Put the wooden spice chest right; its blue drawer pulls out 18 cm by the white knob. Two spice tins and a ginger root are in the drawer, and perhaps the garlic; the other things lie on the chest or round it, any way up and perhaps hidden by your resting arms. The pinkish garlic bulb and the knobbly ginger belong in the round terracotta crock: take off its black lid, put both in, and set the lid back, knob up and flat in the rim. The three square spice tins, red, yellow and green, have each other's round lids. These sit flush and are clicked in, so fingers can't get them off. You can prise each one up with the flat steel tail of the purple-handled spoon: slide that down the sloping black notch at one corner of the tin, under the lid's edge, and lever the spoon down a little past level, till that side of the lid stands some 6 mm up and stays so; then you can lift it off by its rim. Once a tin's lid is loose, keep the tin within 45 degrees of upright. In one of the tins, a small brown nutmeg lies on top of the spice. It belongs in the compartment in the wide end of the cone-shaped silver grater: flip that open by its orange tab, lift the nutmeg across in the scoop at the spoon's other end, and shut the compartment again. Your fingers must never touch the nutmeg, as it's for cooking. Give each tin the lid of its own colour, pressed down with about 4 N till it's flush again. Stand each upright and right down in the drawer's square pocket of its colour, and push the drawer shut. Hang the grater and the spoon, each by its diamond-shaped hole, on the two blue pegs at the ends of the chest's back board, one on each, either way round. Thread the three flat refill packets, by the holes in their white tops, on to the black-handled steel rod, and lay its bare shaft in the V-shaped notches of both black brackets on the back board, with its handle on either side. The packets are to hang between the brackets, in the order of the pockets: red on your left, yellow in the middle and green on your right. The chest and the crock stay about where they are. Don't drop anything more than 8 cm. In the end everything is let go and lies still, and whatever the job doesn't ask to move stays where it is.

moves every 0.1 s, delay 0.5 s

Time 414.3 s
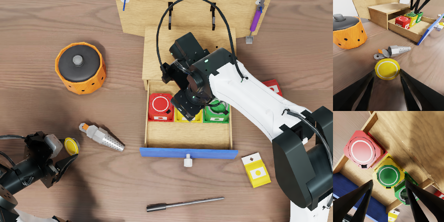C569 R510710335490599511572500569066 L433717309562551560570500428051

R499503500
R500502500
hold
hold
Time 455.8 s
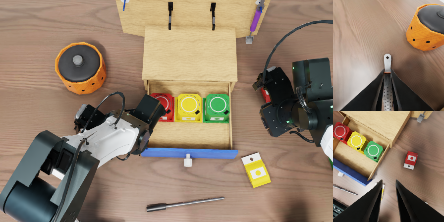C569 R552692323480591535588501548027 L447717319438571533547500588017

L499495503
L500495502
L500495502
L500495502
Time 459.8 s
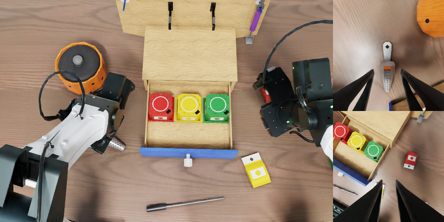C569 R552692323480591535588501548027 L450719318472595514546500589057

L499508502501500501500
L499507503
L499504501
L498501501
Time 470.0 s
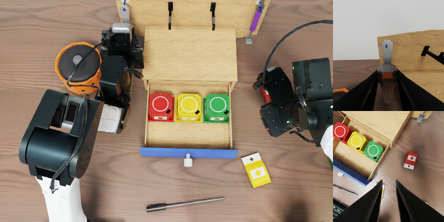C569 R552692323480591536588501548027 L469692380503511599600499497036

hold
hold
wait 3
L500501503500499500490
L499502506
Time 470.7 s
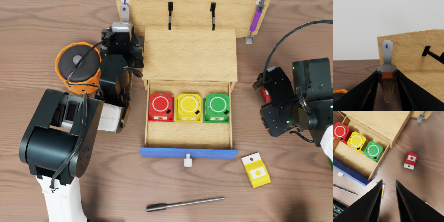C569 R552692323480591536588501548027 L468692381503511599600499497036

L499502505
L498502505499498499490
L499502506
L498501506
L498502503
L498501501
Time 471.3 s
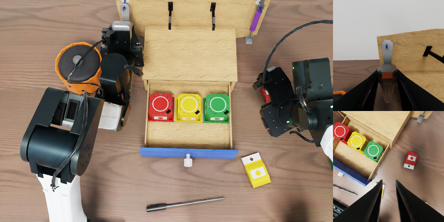C569 R552692323480591536588501548027 L468692382503511599600499497036

hold
hold
hold
hold
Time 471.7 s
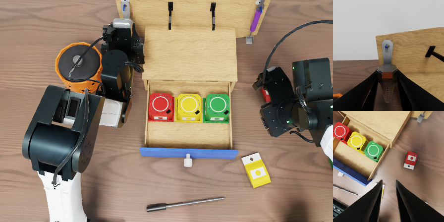C569 R552692323480591536588501548027 L469693384503512599600499497036

L499500499500499499526
L499500499500499499526
L499500499500499499522
hold
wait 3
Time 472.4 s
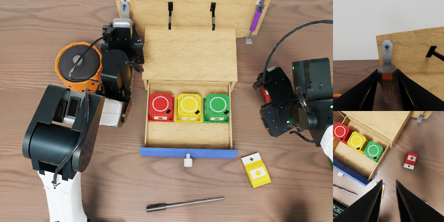C569 R552692323480591536588501548027 L468693384503512599600499498049

hold
hold
hold
R497499501501499500500 L505498496501502500500
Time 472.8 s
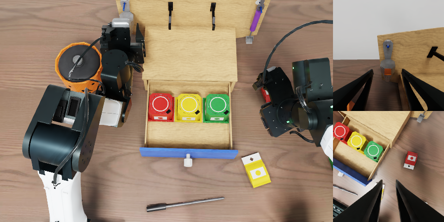C569 R552692323480591536588501548027 L468693384502512599600498499061

R495498502 L510495492502503500500
R492499489502502500500 L509495484
R490501476502505500500 L507498476
R490502463502509500495 L505497474
R493503459503512500495 L501490478500501500500
R494505458502514500493 L498489480
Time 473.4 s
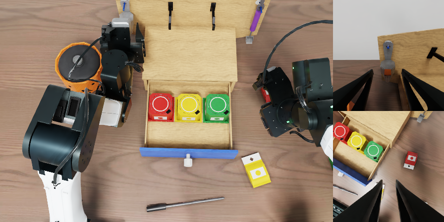C569 R552692323480591536588501548027 L468692384502510600600498499061

R499505470501513500495 L499491485
R499507471500514500500 L499495485500499500500
R498510467500515499500 L499496485
R496511460501517499500 L499495483
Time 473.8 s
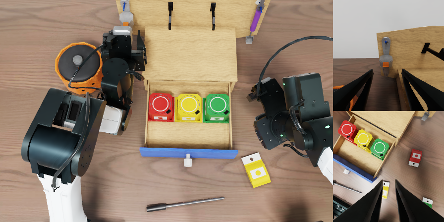C569 R546692314479590539589500546022 L469693378503511599600498497061

R500508474502516499500 L500493487
R497515484503520499495 L502493490
R491524488504522499495 L503494492
R491524490505520499494 L503494493
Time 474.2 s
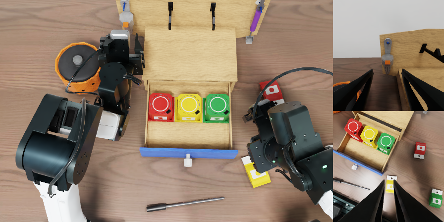C569 R543693302482589542592500540018 L467693375502512599600499499061

R490523502506522501495 L503494493
R485523513507522502495 L503493493
R481526516507520502495 L503495495
R489522511506516500500 L501497497
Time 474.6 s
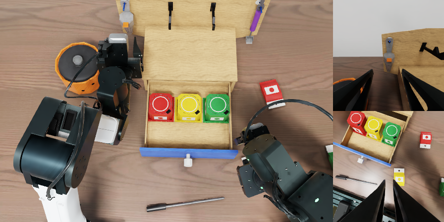C569 R537697292485588545595500532013 L467692373501512599600499499061

R493525510505515499500
R490527513505516499500
R492530511504515498500
R498520513504512498500
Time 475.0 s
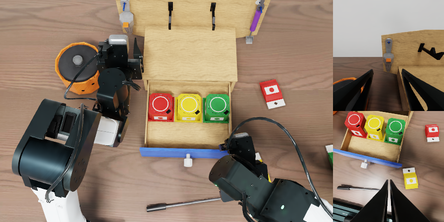C569 R528705294490586550599502516000 L467691372502511599600498498061

R500508517505509500500
R502501521504505500500
R504498523504504499500
R503497524503502498500
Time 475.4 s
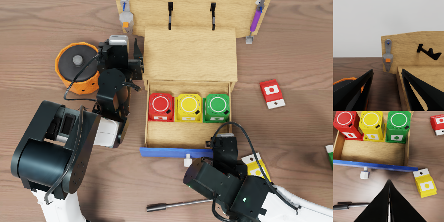C569 R523715297498585553600501503000 L467690371502511599600498498061

R500496525503500498500
R499494528503499499500
R498493529503499499500
R498493528503499498500
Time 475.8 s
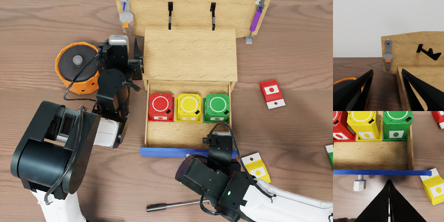C569 R523718302500584554600502496000 L467690371502511599600498498061

R498493529503499498500
R499493529503499499500
R499493529503499499500
R499493530504499499500
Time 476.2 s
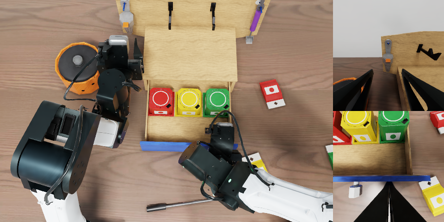C569 R524719307501584554600502495000 L467690371502511599600498498061

R499494532504499499500
R499494536503499498500
R500494539502499498500
R500495536502499498500
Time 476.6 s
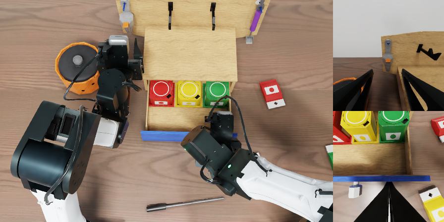C569 R524719314501584554600501496000 L467690371502511599600498498061

R501495532
R501495529502499499500
R500495529
R500494530503499499500
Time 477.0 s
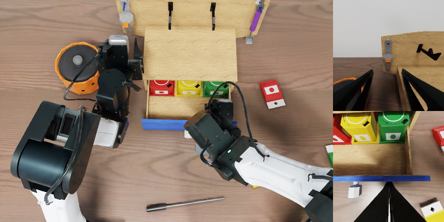C569 R524719323502584554600501495000 L467690371502511599600498498061

R500494530503499499500
R500494530503499499500
R500495530503500499500
R501495529503500499500
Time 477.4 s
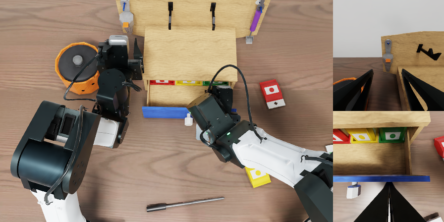C569 R525719331502584553600500496000 L467690371502511599600498498061

R501495527
R501494521
R502494519
R502494518
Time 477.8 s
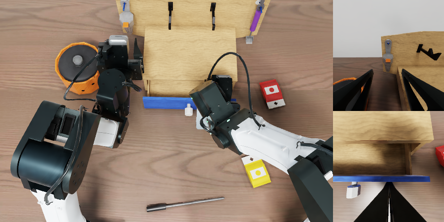C569 R525719337502584554600500496000 L467690371502511599600498498061

R503494519
R503494519
R503494519
R503494519503501499500
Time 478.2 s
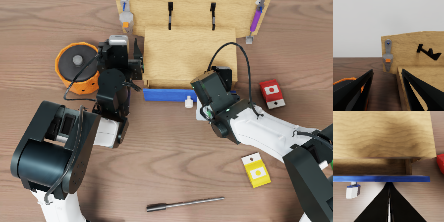C569 R525719342502584554600500497000 L467690371502511599600498498061

R503494517503501499500
R503494514503501499500
R503494512503501499500
R503494511503501499500
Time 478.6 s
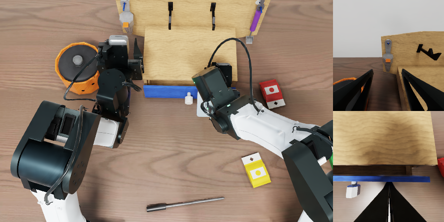C569 R526719345501584554600500497000 L467690371502511599600498498061

R503494511503501499500
R503494511503501499500
R502494510503502499500
R502495508
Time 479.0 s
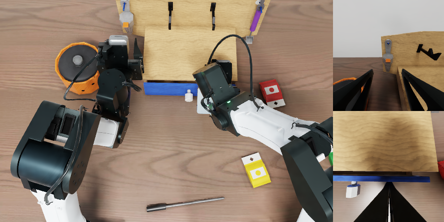C569 R526719346501584554600500498000 L467690371502511599600498498061

R501496505
R501496504
R501496504
R501496504
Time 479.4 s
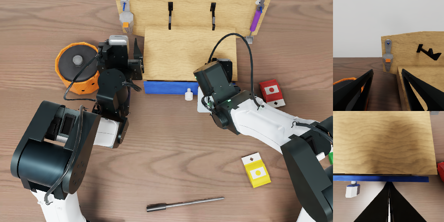C569 R526719348501584554600500497000 L467690371502511599600498498061

R501496504
R501496504
R501496504
R501496504
R501496504
R501496504
R501496499501500498500
R500497493
R500493488
R499490483
R500485481
R500483479
R499487476
R498492475498499502500
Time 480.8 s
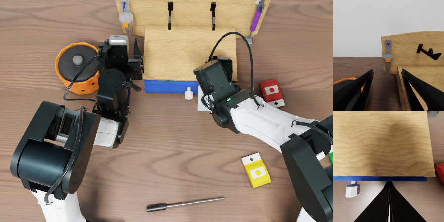C569 R526718348502584555600499497000 L467690371502511599600498498061

R497498477497499502500
R499504478496499502500
R500509479495499501500
R500510479495499501500
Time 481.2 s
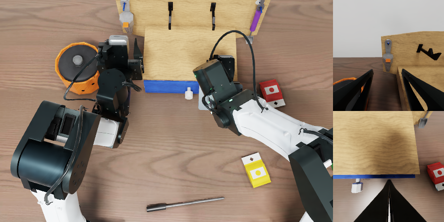C569 R527713347505582558600497496000 L467690371502511599600498498061

R500510479495498501500
R500510479495498500500
R499507484496498501500
R497504491497499502500
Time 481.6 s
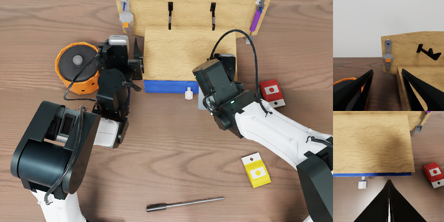C569 R527709346504580559600498495000 L467690371502511599600498498061

R498502495
R498502496
R498501497
R499501499
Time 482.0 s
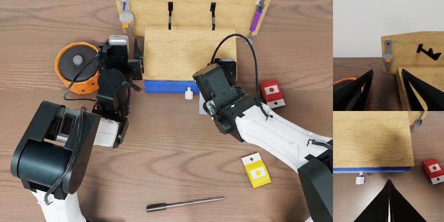C569 R527711342505582557600497495000 L467690371502511599600498498061

hold
hold
hold
R509487507498499500509
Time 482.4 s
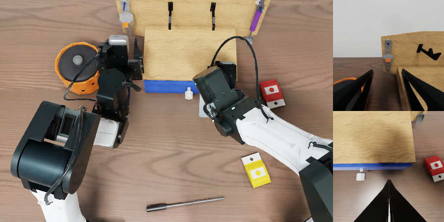C569 R527711341503583556600499496000 L467690371502511599600498498061

R517475514496498500509
R526463522492495500523
R530455528490493501518
R539462528487489501527
R544472528486487502519
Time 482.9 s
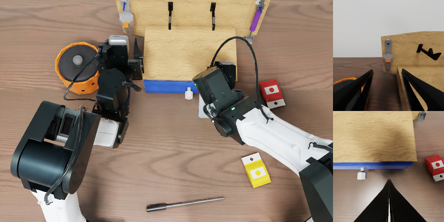C569 R527712340503584554600499496001 L467690371502511599600498498061

R548492528484485501524
R549510525482483500515
R544529522481482500519
R540539521482483500512
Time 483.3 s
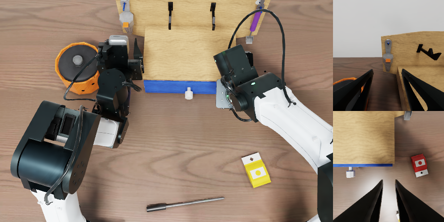C569 R541702342505593537600495497035 L467690371502511599600498498061

R527546515484484500506
R518548510485485500500
R508538507491488501500
R504528508497492501500
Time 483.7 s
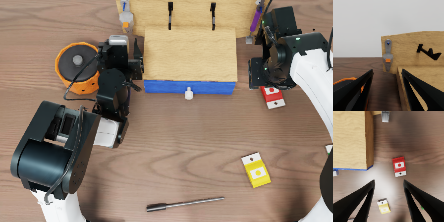C569 R559702348503599516600496506064 L467690371502511599600498498061

R503515508501495502500
R503511506
R503511501
R503511500
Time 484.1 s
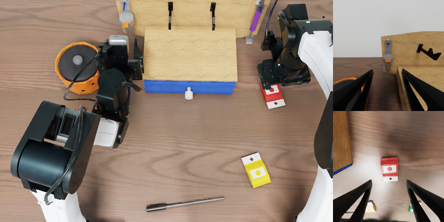C569 R566717349503600498598497519070 L467690371502511599600498498061

R503511500
R503511499
R502509498
R500505499
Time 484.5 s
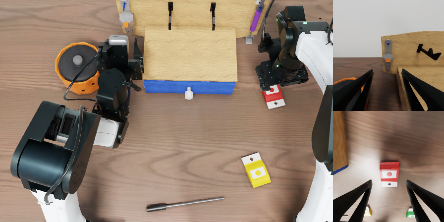C569 R566718351502600500597498523070 L467690371502511599600498498061

hold
hold
hold
R500505499499501500500
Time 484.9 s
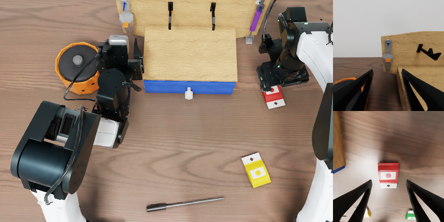C569 R567720351501600499597499523070 L467690371502511599600498498061

R500510497
R500511496
R500511495
R499509498
R499509498
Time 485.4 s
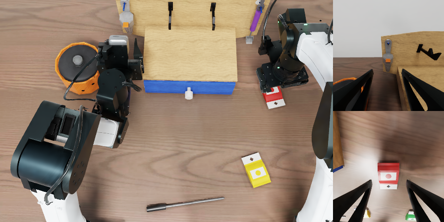C569 R567721351501600499597499524070 L467690371502511599600498498061

R499506498
R499506499
R499506502
R499507502
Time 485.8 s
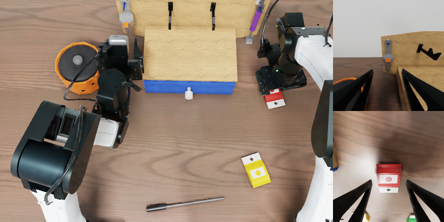C569 R567724350501600498597499524070 L467690371502511599600498498061

R499504502
R499500502
R499499502
R499499502
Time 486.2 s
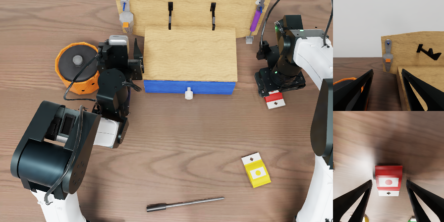C569 R567727350501600498597499524070 L467690371502511599600498498061

R499500502
R499499502
R499499502
R499500502
R499499502
R499499502
R499499502
R499500502
R499500502
R499500502501501501460
R499499502501501501460
R498499500500501501460
R499500500500501501460
R499499500500500501460
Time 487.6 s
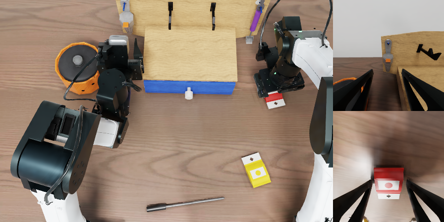C569 R567728350501600497597500524070 L467690371502511599600498498061

R499499500500500501460
hold
hold
hold
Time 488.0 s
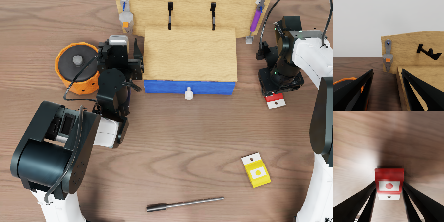C569 R567728351501600498597499523048 L467690371502511599600498498061

hold
R500491505502500500490
R500483510505500500490
R495473510505498499490
R492464509505496498490
R494461504504494497490
R495460500504491497490
R497461500507482497490
R498462503509473498490
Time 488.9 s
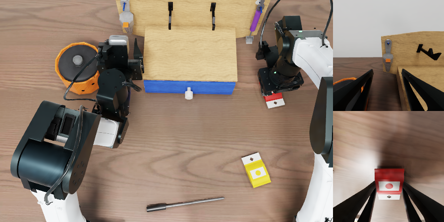C569 R566727351499600498597501523048 L467690371502511599600498498061

R498467499509463498490
R498473491507457497490
R497481484505453496490
R497485481503451496490
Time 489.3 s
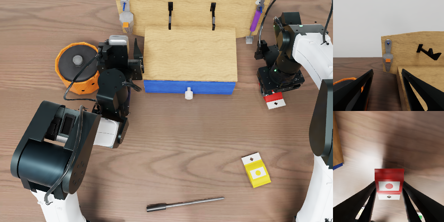C569 R565721348499600494596502528048 L467690371502511599600498498061

R498488483504451496490
R499489484505451496490
R500491484505451497490
R501493485505451496490
